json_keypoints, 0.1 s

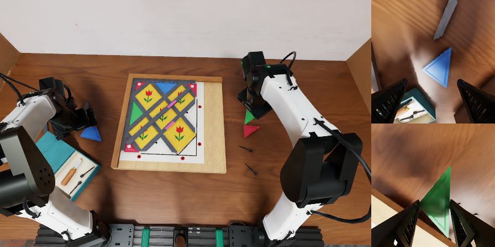R 411 -250 130, 20 -27 -94, -82 -57 -1, 55. L 352 378 58, 12 6 -99, 45 -89 1, 91. Camera 48 -1 751, 43 -1 -90, 1 -100 2
{"right": {"points": [388.0, -217.0, 243.3, 442.1, -228.4, 130.4, 380.8, -270.9, 130.0]}, "left": {"points": [336.9, 370.9, 176.8, 376.6, 328.3, 58.3, 326.4, 426.7, 57.6]}}

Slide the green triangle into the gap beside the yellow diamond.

{"right": {"points": [377.8, -160.4, 254.5, 429.4, -156.3, 141.6, 392.0, -208.4, 140.8]}, "left": {"points": [339.2, 369.2, 180.8, 380.7, 327.5, 62.4, 330.0, 426.3, 62.0]}}
